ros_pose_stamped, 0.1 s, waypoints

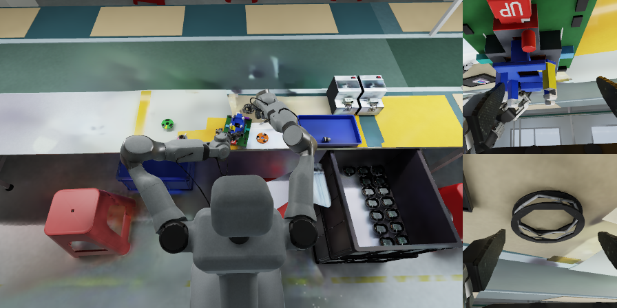R 824 -103 28, 55 25 -80, -41 91 0, 87. L 614 18 99, 77 -18 -61, 22 97 0, 83. Camera -160 26 1257, 47 -1 -88, -2 -100 0
right_pose: {position: {x: 0.8245, y: -0.1026, z: 0.0278}, orientation: {x: -0.200, y: 0.927, z: 0.069, w: 0.311}}
right_gripper: {position: 0.0868}
left_pose: {position: {x: 0.6136, y: 0.0181, z: 0.0987}, orientation: {x: 0.099, y: 0.891, z: -0.052, w: 0.440}}
left_gripper: {position: 0.0833}

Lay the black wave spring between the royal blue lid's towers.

right_pose: {position: {x: 0.8324, y: -0.1016, z: 0.0142}, orientation: {x: -0.205, y: 0.926, z: 0.068, w: 0.308}}
right_gripper: {position: 0.0875}
left_pose: {position: {x: 0.6136, y: 0.0178, z: 0.0988}, orientation: {x: 0.100, y: 0.891, z: -0.052, w: 0.440}}
left_gripper: {position: 0.0831}
